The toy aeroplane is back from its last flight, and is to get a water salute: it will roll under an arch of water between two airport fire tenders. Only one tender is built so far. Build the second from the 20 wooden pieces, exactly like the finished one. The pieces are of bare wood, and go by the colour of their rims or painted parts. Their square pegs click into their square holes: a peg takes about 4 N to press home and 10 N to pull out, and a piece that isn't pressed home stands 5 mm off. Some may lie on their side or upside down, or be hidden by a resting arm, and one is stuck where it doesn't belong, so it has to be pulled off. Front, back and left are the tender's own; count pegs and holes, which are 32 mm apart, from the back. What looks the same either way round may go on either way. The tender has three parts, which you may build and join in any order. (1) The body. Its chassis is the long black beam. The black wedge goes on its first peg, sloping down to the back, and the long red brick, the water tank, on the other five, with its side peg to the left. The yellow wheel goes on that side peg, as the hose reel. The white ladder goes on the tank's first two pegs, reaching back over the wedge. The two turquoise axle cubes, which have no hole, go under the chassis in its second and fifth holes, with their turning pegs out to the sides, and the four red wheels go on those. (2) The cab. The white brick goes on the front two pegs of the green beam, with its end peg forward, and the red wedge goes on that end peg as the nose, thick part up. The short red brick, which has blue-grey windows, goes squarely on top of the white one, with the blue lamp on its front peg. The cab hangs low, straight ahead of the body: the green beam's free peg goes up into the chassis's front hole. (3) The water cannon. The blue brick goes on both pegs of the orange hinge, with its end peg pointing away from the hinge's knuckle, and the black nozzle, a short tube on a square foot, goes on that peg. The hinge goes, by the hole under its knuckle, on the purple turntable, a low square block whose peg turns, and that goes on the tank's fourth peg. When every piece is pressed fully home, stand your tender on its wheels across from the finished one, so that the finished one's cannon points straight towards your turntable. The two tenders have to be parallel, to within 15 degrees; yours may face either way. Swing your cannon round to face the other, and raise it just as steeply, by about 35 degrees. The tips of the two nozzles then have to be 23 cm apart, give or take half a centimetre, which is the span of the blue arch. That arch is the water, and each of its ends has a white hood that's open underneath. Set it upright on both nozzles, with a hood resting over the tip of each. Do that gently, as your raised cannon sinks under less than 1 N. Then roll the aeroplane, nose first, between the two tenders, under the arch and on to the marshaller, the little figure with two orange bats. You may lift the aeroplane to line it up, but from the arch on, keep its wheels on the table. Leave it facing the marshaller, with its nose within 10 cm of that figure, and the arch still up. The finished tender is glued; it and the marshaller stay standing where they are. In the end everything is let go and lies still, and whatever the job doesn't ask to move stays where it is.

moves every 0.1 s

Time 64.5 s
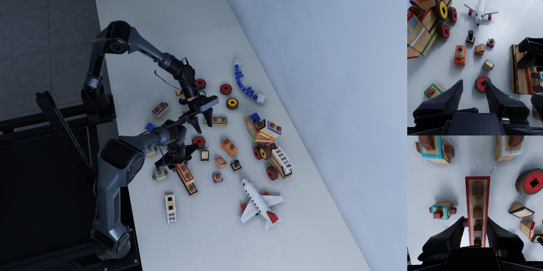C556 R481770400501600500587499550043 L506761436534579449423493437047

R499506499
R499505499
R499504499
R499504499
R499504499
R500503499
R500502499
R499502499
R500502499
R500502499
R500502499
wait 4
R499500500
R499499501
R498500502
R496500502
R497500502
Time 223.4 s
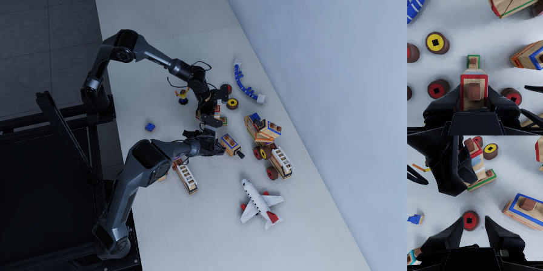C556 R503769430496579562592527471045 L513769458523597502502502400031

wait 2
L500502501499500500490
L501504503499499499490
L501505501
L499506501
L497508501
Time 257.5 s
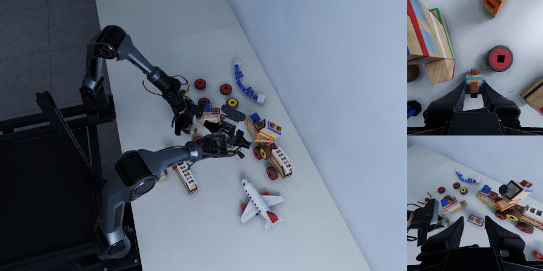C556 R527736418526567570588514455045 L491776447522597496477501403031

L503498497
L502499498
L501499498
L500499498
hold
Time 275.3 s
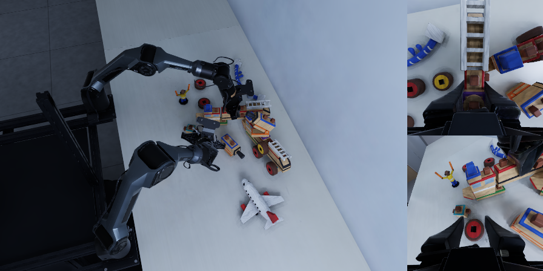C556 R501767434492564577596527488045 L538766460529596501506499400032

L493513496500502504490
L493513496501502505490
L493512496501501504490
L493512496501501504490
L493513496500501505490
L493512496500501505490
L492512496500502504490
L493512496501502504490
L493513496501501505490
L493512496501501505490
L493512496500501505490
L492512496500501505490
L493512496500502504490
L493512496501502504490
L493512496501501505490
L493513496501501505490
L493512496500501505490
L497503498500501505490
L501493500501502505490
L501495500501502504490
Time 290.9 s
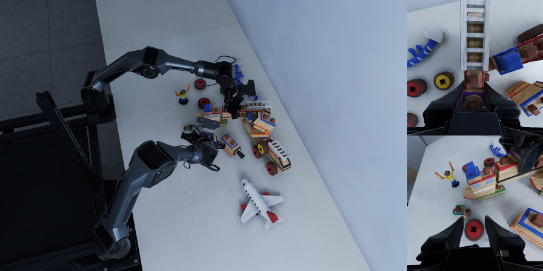C556 R501767434492564577596527488045 L538765460525597501504500400032

L497501497
L496504497
L496506497
L495509497
L496508497
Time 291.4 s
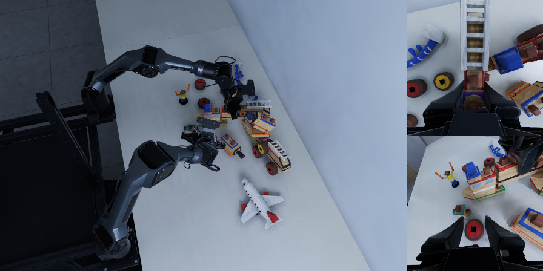C556 R501767434492564577596527488045 L538765460526597501504500400032

L496508497
L496507497
L496507497
L496507497
L495508497
L496508497
L496507497
L496507497
L496508497
L496507497
L496507497
L496507497
L496507497
L496507497
L496507497
L496507497
L496507497
L496507497
L496507497
L496507497
L493511495499500504490
L491514494499500505490
L491514494499500504490
L490515494499500504490
L491514494499500504490
L491514494499500504490
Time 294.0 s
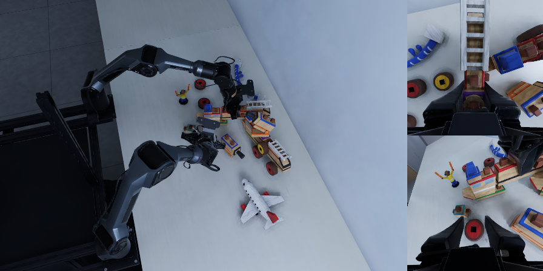C556 R501767434492564577596527488045 L538765460527596501504500400032

L491515494499500505490
L490517494499500505490
L491517494499500505490
L491516494499500505490
L491516494499500505490
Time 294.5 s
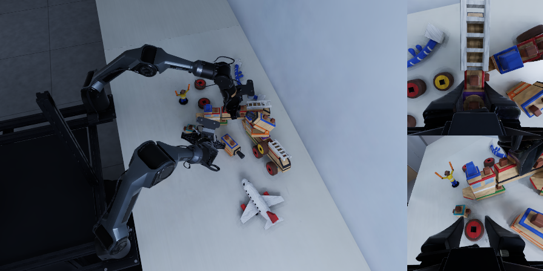C556 R501767434492564577596527488045 L538765460528596501504500400032

L491516494499501505490
L491516494499500505490
L491516494499500505490
L491516494499500505490
L491516494499500505490
L491516494499500505490
L491516494499500505490
L491516494499501505490
L491516494499500505490
L491516494499500505490
L491516494499500505490
L491516494499501505490
L491516494499500505490
L491516494499500505490
L491516494499500505490
L491516494499500505490
L491516494499500505490
L491516494499501505490
L495508496500500503490
L499500498500500501490
L498499499
L497498500
L498496500
L499494500
L499494500
L499495500
L499495500
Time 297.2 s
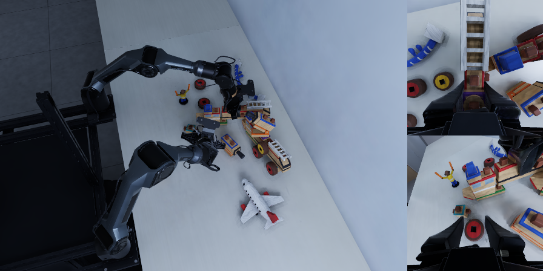C556 R501767434492564577596527488045 L538765460526597501504500400032

L499495500
L499495500
L499495500
L499495500
L499496500
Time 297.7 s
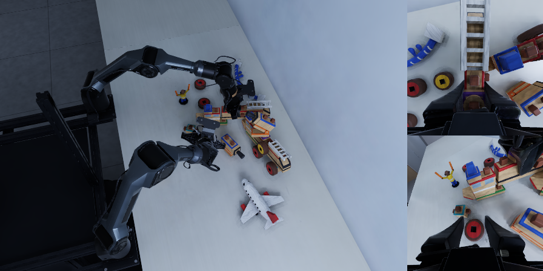C556 R501767434492564577596527488045 L538765460526597501505500400032

L499496500
L500496500
L500497500
L500497500
L501497499
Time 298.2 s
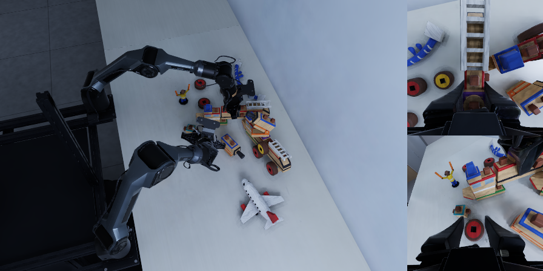C556 R501767434492564577596527488045 L538765460525597501505500400032

L501497499
L501498499
L501498500
L501498500
L501498500
L501498499
L501498499
L501498500
L501498500
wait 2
L501498498
L501497497
L501495496
L501493496
L502491495
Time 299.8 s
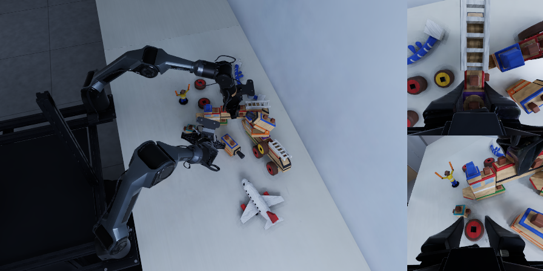C556 R501767434492564577596527488045 L537765460523597501505500400032

L504490494500501497490
L506488493500501495490
L507486493500501494490
L507485492500501494490
L507483491500501493490
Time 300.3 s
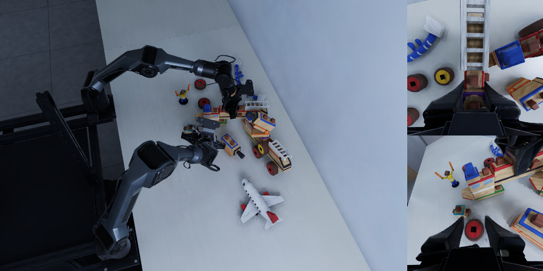C556 R501767434492564577596527488045 L536765460521598501505500400032

L509481491500501492490
L510480491500501491490
L512478491500501491490
L513477491500501490490
L514476492500501490490
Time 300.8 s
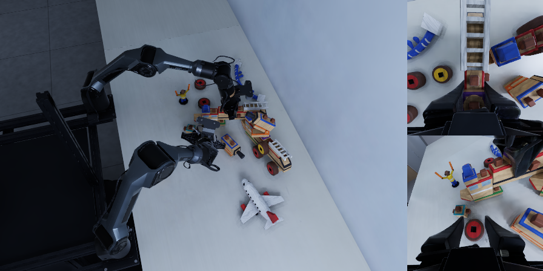C556 R501767434492564577596527488045 L534764458521598501505500400032

L514475493500501489490
L515475494500501489490
L516475495500501489490
L517475495500501489490
L517474496500500489490
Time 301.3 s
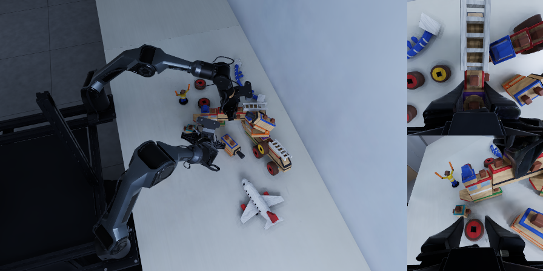C556 R501767434492564577596527488045 L534764457521598501504500400032

L516471499500500488490
L516469501500500487490
L514465505501500485490
L513463508501500484490
L514466507500500485490
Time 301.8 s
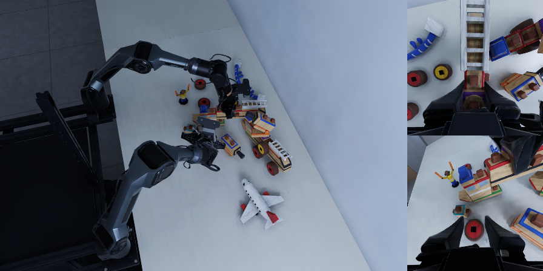C556 R501767434492564577596527488045 L533760457525597500505499400032

L516471505501501487490
L518474504501501488490
L517476504501500489490
L517476504501500490490
L517477504501500490490
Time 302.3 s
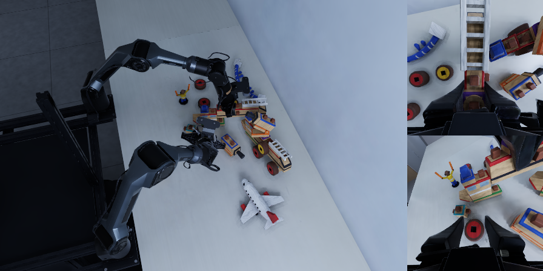C556 R501767434492564577596527488045 L533758458528596501505499400032

L515479503500500491490
L512483502500500492490
L508489501500500495490
L504495500
hold
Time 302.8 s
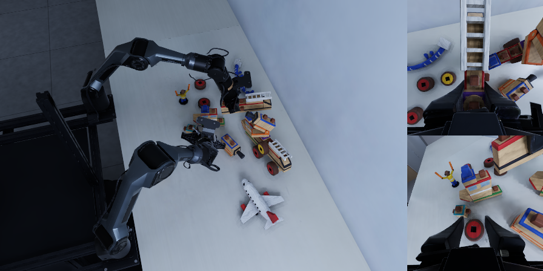C556 R501767434492564577596527488045 L537753458536593501505499400032

hold
L499502500
L499502500
L499502500
L499502500
L499502500
L499502500
L499502499
L499502500
L499504499
L499505499
L500506497
L500508495
L501508494
L502507494
L502505493
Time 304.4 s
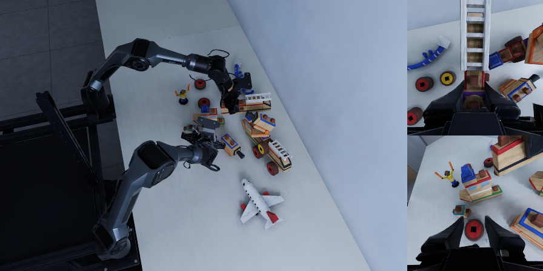C556 R501767434492564577596527488045 L537755458534594501505500400032

L503502492
L504499491
L504499491
L503499491
L502500492
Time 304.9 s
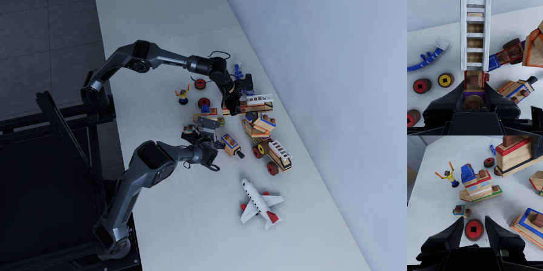C556 R501767434492564577596527488045 L539755457536593501505499400032

L501500491
L501500491
L501499491
L501499493
L500499494
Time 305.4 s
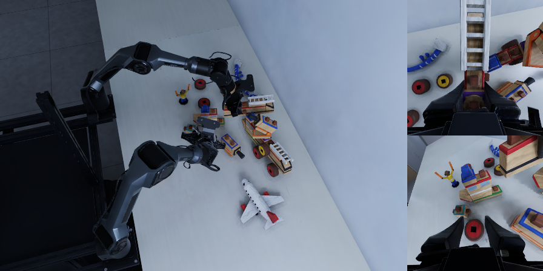C556 R501767434492564577596527488045 L539754455536593501505500400032

L499500495
L498499499
L497497503
L496497504
L493494507
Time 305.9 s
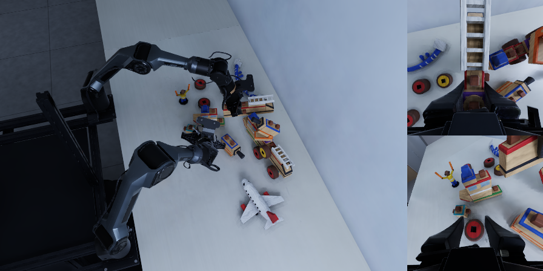C556 R501767434492564577596527488045 L539754455535594501504500400032

L491490512
L494491510
L497493506
L499496500
L498499498
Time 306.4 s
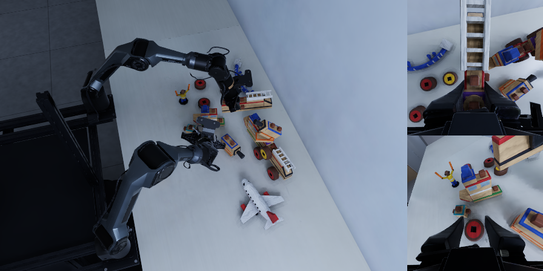C556 R501767434492564577596527488045 L537752459535594502505501400032

L498499498
L498499498
L499498498
L501498498
L501498498
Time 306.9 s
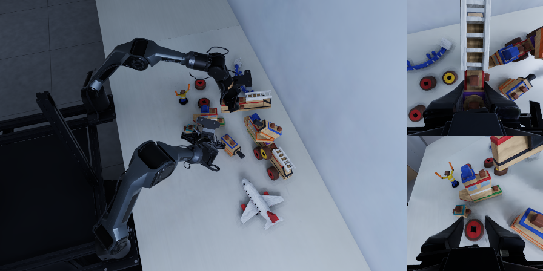C556 R501767434492564577596527488045 L537752459535594502504500400032

hold
hold
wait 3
R502494505500498498536 L495501504500500501490
R503488511500496495536 L491501508500500503490
R505474522500494491522 L493486517500499499490
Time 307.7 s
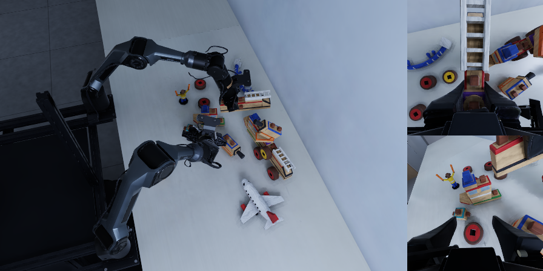C556 R502765437492563577597523491079 L536751459535594501504500400032

R506465530499493489500 L497470526500498495490
R510468531496493487500 L508447530500496487490
R514474527493494486500 L518430530499495480490
R515493518491494486500 L519430525499495478490
R514509511491494487500 L517433522500496479490
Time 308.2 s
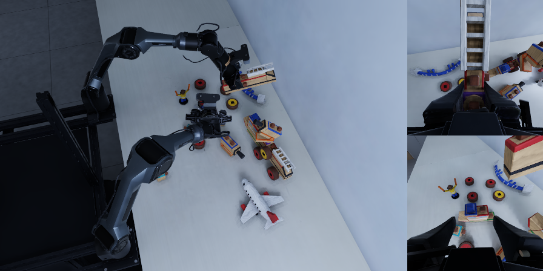C556 R507753449496568573600505501081 L539729470552585503509498400032

R509515506493496492500 L512449516500497484490
R504514504496498496500 L508462512500498488490
R502507503 L505478508500499493490
R501502502 L504489505500499496490
L503494503
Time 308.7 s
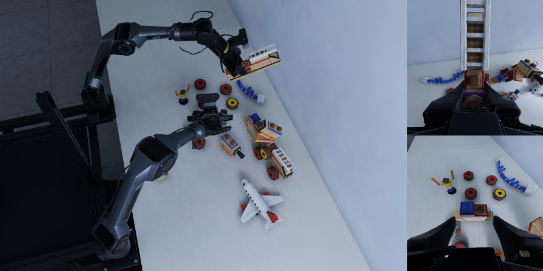C556 R508758450496571570600500505081 L541718473562579504511496401032

L503495502
L503495502
L503495502
L503496502
L502497502
L501499502
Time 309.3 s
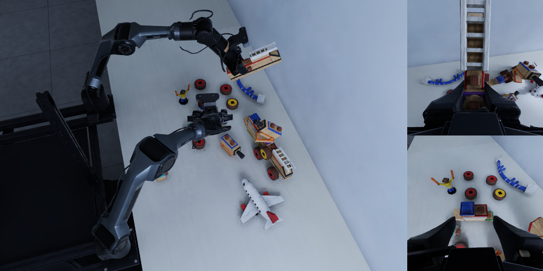C556 R508758450496571570600500505081 L542717473563578504511496401032

hold
hold
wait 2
R501506506
R501513512
R500517515
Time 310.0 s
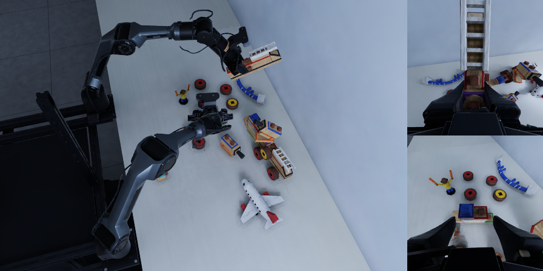C556 R508760452497571570600500505081 L542717474563577504511496401032

R500518515
R500512512
R501507509
R501503504
R502501502
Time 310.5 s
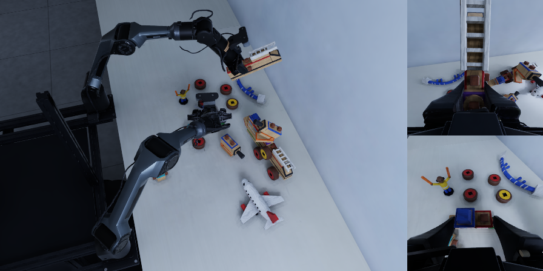C556 R507764456496572570600500505081 L542717474563577504511496401032

hold
hold
R501501500500501500470
R501501499500501500470
R501501499500500500483
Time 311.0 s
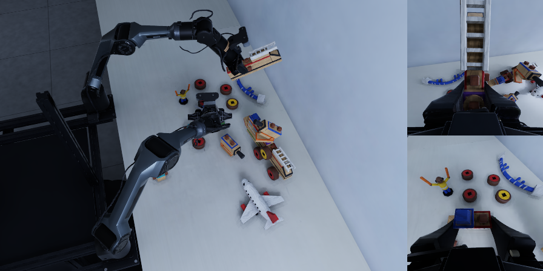C556 R508764457497571570600500505063 L542717474563577504511496401032

R500501499500500500488
R500501499500500500488
R500501499500500500488
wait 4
R500494500
R500487500
R502471505504502500490
R503455509508504499490
R482457515508501498490
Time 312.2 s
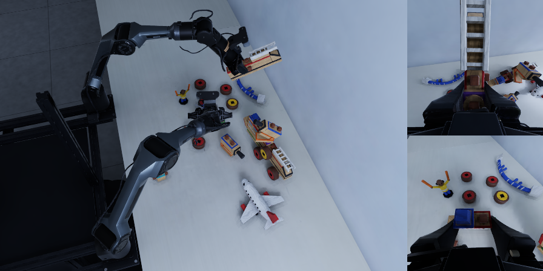C556 R508760457498570571600499503063 L542717474563577504511496401032

R461465519506498498490
R446491513500494500490
R441514505495491502490
R462519500496493502490
R484515501499497500490
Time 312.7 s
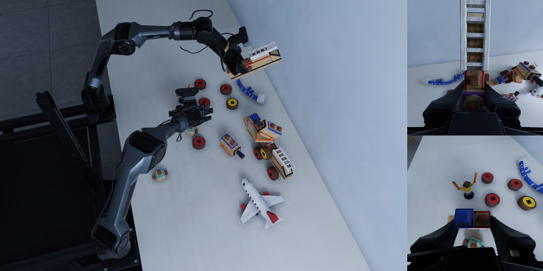C556 R489763459491573568599501512063 L542717474563577504511496401032

R500504503
R505501504
R503498503
R502498502
R501498502
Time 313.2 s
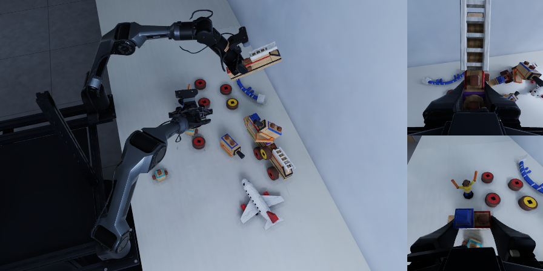C556 R489764460492572569599499512063 L542717474563577504511496401032

R501498501
R502498501
R501498501
R501498501
R501498501
R501498501
R501498501
R501498501
R501498501
R501498501
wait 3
R499500500500500500515
R498501500499499500515
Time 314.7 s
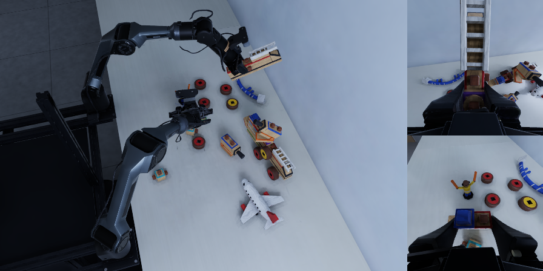C556 R489764460493571570599499511071 L542717474563577504511496401032

R499501499499499500511
R498502499
R498502495
R499500492
R500496488 L496515495500500504490
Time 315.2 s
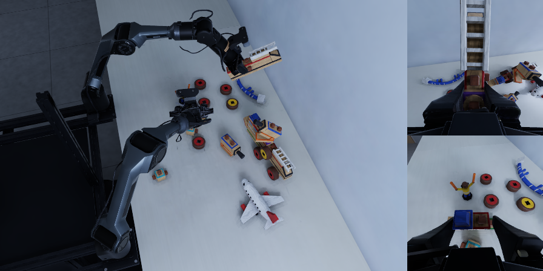C556 R490763461493571570599499511077 L542717474563577504511496401032

R499492484 L492530491499501508490
R498489482499500500500 L482555488499501515490
R495488482 L473575485499501520490
R486488483498503504500 L464585482499501523490
R477489484498506507500 L457588482499501524490
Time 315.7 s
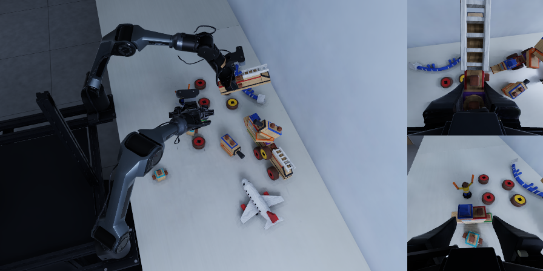C556 R490757454495571570600500507077 L533740471545589503511498401032

R469491483498511511500 L453581484500500523490
R464493483497513512500 L451574485500500522490
R461495483497515513500 L461556487500500516490
R460497482497517515500 L472541488501500510490
R461505484496518515500 L483526491501500505490
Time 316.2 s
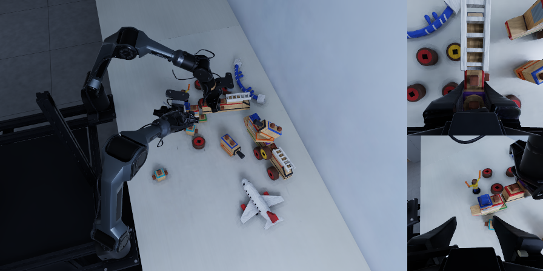C556 R477754448496573569598515489077 L518763466525597502512499401032

R462513487495519516500 L489517493
R472525496494518514500 L491512496
R481535502493515512500 L492509498
R489537505493512508500 L492507498501501503490
R492538505493510506500 L493506498501501503490
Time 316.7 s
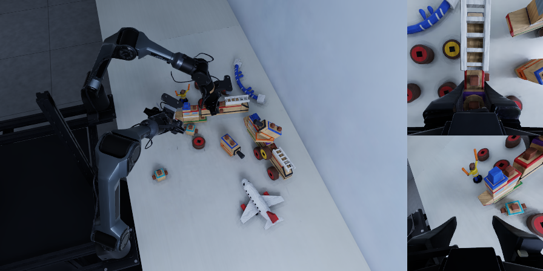C556 R466763448498577563587533462077 L517765465525597502513499401032

R494526502495508504500 L493507498501501503490
R493517500496506503500 L493507498501501503490
R494509499498502501500 L493506498
R495506499 L495504499
R497505499 L497502500
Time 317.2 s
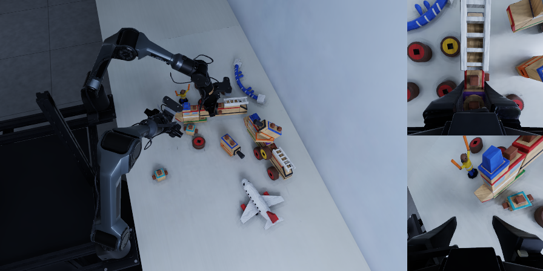C556 R465768448500579561582535455077 L516767464524597503512500401032

R497505498 L498501501
R497505498
R497505498
R497505498
R497504498
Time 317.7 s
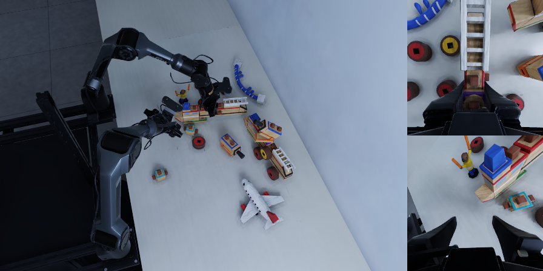C556 R465768448500579561583534456077 L516767464523597503512500401032

R498503498
R499503498
R500502499
hold
hold
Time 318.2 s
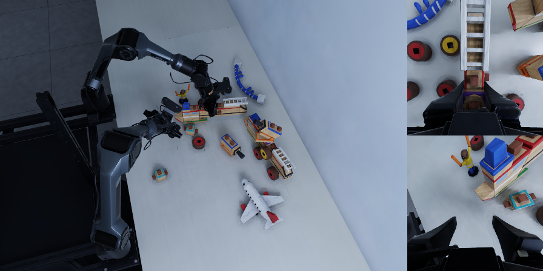C556 R465769448500580560583534456077 L516767464523597503512500401032

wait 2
L500501499
L499503498500500499490
L498504498
L498503498
L501502498
L501503497
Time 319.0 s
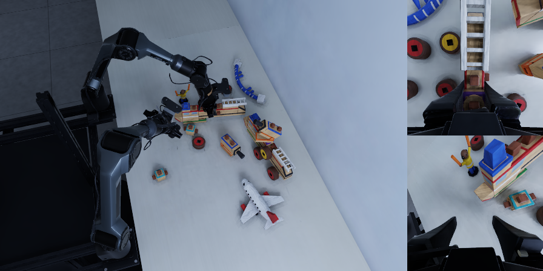C556 R465769448500580560583534456077 L514768464523597503512500401032

L501503497
L501503497
L501503497
L501503498
L501503498
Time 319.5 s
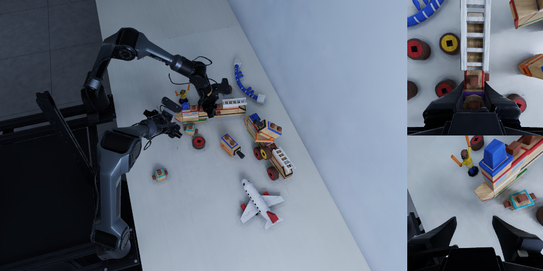C556 R465769448500580560583534456077 L515769464524597503512500401032

L500503499
hold
L501497500
L501498500
L501498500
L501498500
L501498500
L501498500
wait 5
L498506500500500501490
L495514501500500503490
L491519501500500504490
L488524501501500506490
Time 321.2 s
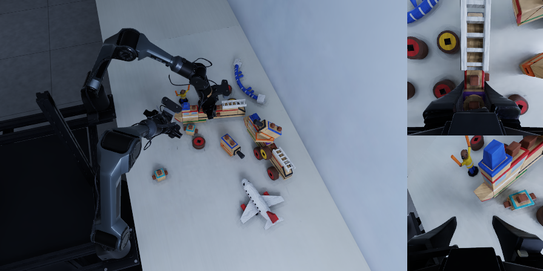C556 R465769448500580560583534455077 L514770464523597503512500401032

L486526502501500507490
L485527502500500508490
L485524501500500507490
L485523501501500507490
L485523502501500507490
L485523502501500507490
L485523501500500507490
L485523501500500507490
L490514502500500504490
L495505503500500502490
L498500503500500500490
L500496502500500499490
L500497501
L500497501
L500497501
L499497501
L500497501
L500497501
L500497501
L500498501
L499498501
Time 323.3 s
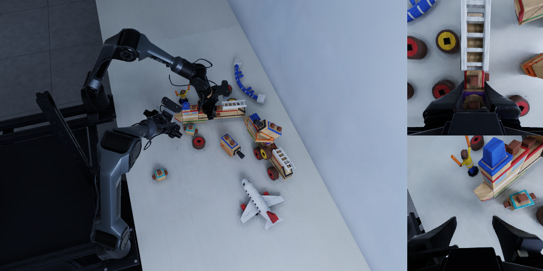C556 R465769448500580560583534455077 L514771464523597503512500401032

L499499501
hold
hold
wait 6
R508498494498495500500 L501496499
R516497488497489500500 L501492499
